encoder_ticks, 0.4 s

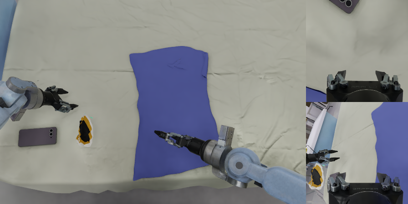R joints -5 19 -59 123 128 -5 11, 411 -51 169, 46 71 -53, 7 -63 -77, 75. L joints -39 -38 106 -73 104 -14 -32, 583 298 74, 30 -40 -87, 79 61 -1, 72. Camera 169 -9 1122, 35 -1 -94, -3 -100 0
1993,2265,1382,3443,3500,1989,2173,75,1602,1613,3256,1216,3236,1883,1689,72

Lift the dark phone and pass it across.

1934,2241,1388,3272,3589,1919,1824,95,1559,1687,3340,1286,3451,2088,1481,86
